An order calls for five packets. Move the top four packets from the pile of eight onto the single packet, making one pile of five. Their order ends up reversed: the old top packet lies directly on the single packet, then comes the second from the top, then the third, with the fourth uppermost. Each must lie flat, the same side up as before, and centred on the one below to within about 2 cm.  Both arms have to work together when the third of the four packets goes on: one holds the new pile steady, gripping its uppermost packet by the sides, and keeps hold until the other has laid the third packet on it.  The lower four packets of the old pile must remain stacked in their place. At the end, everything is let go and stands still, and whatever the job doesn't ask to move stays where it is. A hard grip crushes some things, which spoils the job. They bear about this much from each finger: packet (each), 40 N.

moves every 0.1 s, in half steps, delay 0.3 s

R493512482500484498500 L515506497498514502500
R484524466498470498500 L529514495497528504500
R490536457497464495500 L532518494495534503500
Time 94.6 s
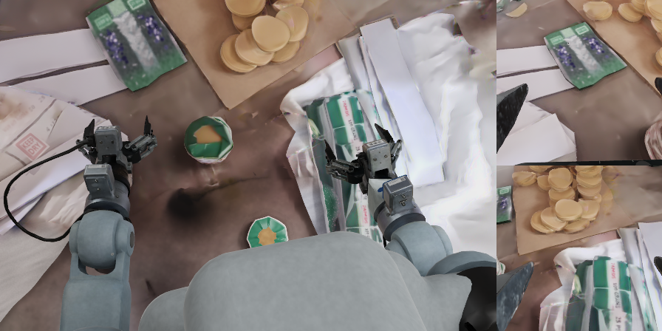C580 R546798320473556579595502531102e600725182 L435799327495557582600499507102e437746175

R488536457499464496500 L532520492495534503500
R490536457499464496500 L532516494497534504500
R488538455497464495500 L534518492495534505500
R488536457497464495500 L532518492495534505500e429478531
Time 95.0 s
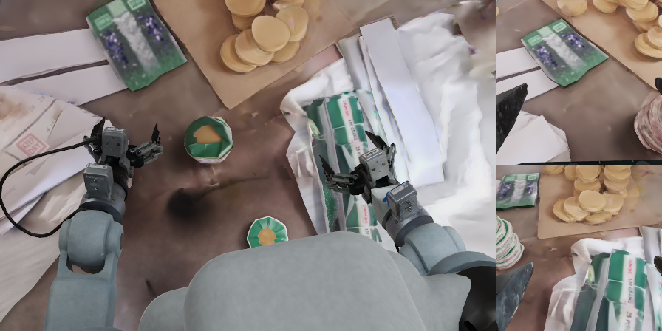C580 R542802313458556572587501550102e609721185 L441801326510558581599500488102e427743176

R486534457499464496500 L534518494495534503500e432478536
R485534459499464496500 L532520494495534503500
R485534459499464496500 L534518494497534504500
R485532461499462496500 L532518494497534506500
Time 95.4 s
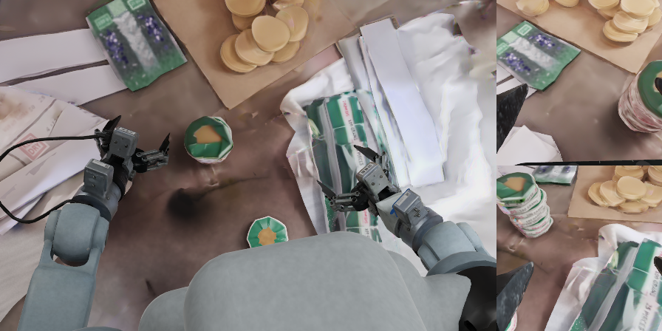C580 R539808304443558558571500570102e619718193 L448804325528561574593502464102e414739181

R485534461499462496500 L532520494495534505500
R485534461498464498500 L532518494495534503500
R485534461498464498500 L531518496497532504500
R485534461499464496500 L532518494497532504500
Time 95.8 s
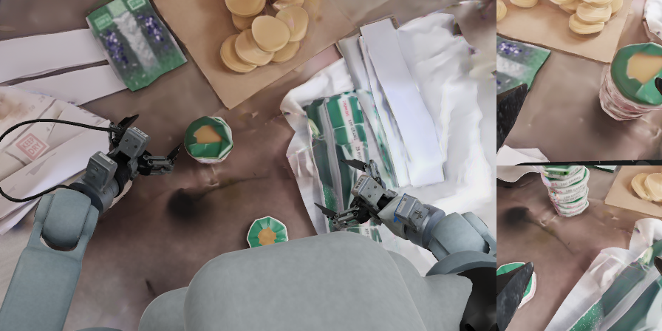C580 R535814295431560540550499587102e626717202 L456808323543564564582502442102e405736189

R485532463501464496500 L532518494495534503500
R483530460500464498500 L529518495495534505500
R485532461498464498500 L529518497497534506500
R492520478498478498500 L518510499498520502500
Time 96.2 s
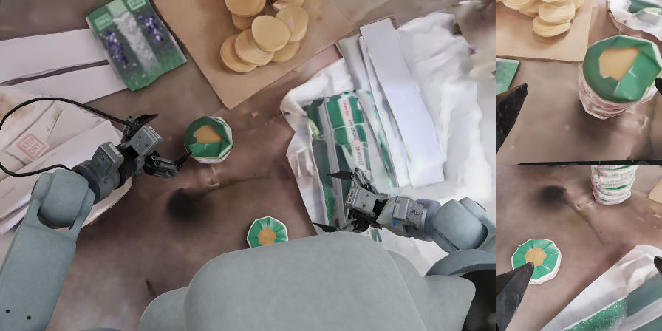C580 R532821287424562521526499597102e629720211 L463811321556566550565502424102e400736199

R493518484500482498500 L514510501498516502500
R490520476500478498500 L521512496498520502500
R490520476500478498500 L523510498498520502500
R496510489500486498500 L512506500500512502500
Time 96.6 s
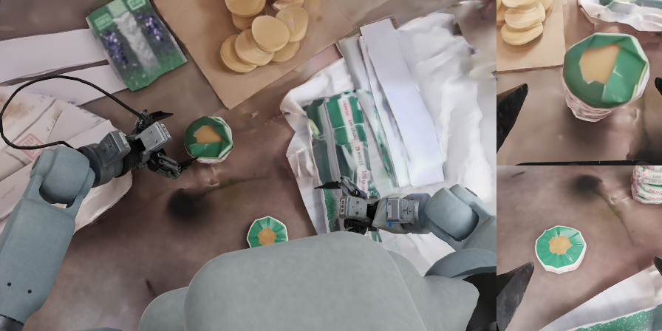C580 R529825280422563504505500600102e630723219 L468814320563569537549501413102e398737208

R496510491500488498500 L510504500500510500500
R496510489500488498500 L511506496498510500500
R494510489500490500500 L511506498498510502500
R494510489500490500500 L510506500500510502500
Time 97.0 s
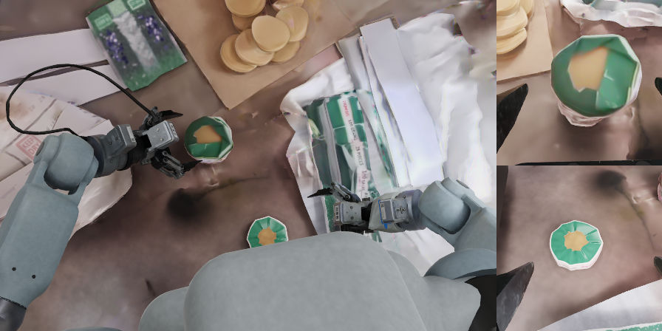C580 R528828276423564495493500600102e629726223 L471815319566570529539501408102e398738214

R494510489498490500500 L512504500500510500500
R494508491500490500500 L511506498498510500500
R495508493500490500500 L508506500500508502500
R497504495 L506502501
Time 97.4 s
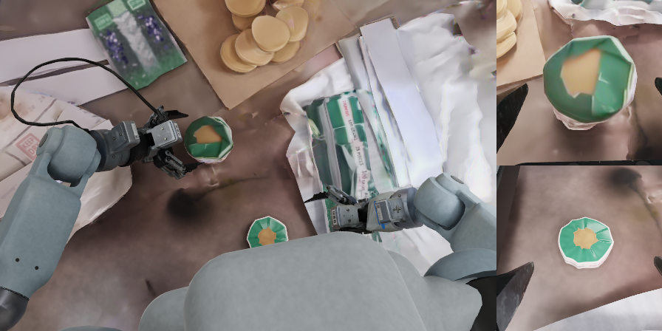C580 R527830273424564488485500599102e628727225 L473816319567570523533500405102e398738218

L504500499
hold
hold
hold
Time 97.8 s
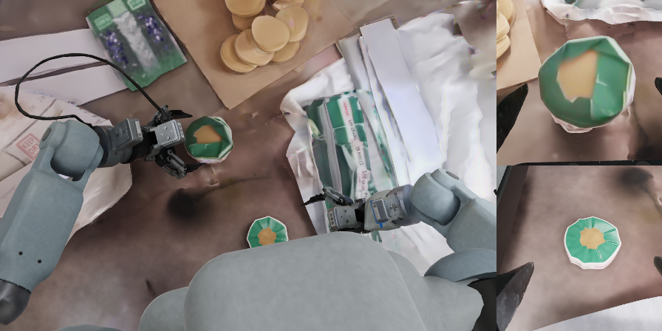C580 R526831272425564484480500598102e628729227 L474817318567571520529500404102e399739220

L505508505
L510516510
L510520510
L507520505
L506516503
L506514503
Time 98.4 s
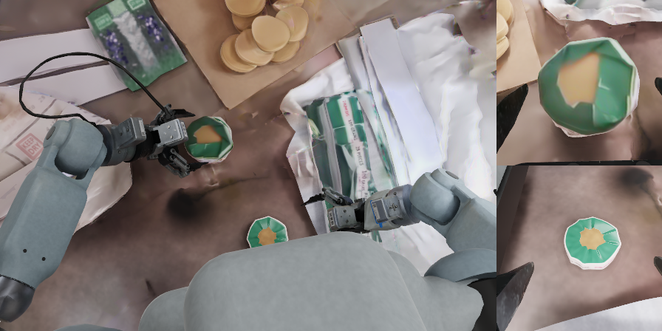C580 R526831272425564484480500598102e628729227 L476819319567571520528500404102e400740221

L506514503
L506516503
L504512501
L502506502
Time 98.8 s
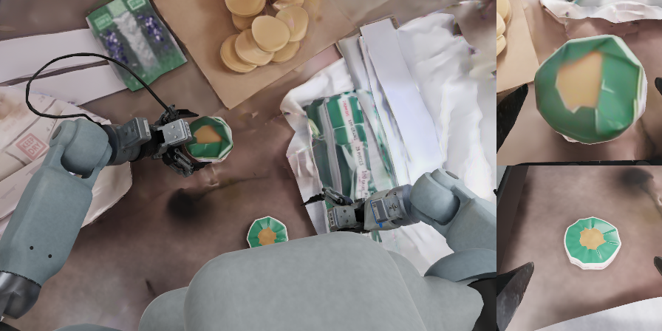C580 R526831272425564484480500598102e628729227 L477822320567571520528500404102e401741222

hold
hold
hold
hold
